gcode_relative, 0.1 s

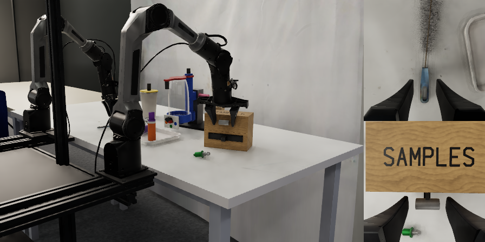R 372 -300 102, 30 15 -94, 43 -90 -1, 57. L 282 246 61, 6 -17 -98, -24 -96 15, 35. Camera -523 -1103 349, 65 73 -20, 75 -66 0

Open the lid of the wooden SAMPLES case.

T1 G91 G1 X-0.1 Y0.2 Z0.3 A0.0 B0.0 C0.0 S52.0
T2 G91 G1 X0.0 Y0.0 Z0.0 A0.0 B0.0 C0.0 S36.4
